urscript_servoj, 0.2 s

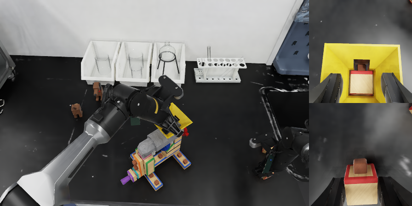R joints -9 110 -67 0 55 -33, 336 -348 28, 0 -1 -100, 44 -90 1, 31. L joints -33 108 -107 -13 61 20, 387 -2 242, 39 -45 -80, -76 -65 -1, 40. Camera -1 24 766, 65 3 -76, 5 -100 0
servoj([-0.1491, 1.9257, -1.1743, -0.0065, 0.9586, -0.5777]) # right
rq_move(175) # right
servoj([-0.5721, 1.8935, -1.8678, -0.2267, 1.0573, 0.3412]) # left
rq_move(151) # left

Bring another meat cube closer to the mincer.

servoj([-0.1340, 1.8872, -1.2063, -0.0032, 1.0125, -0.5274]) # right
rq_move(255) # right
servoj([-0.5655, 1.9151, -1.9820, -0.2305, 1.1566, 0.3344]) # left
rq_move(150) # left
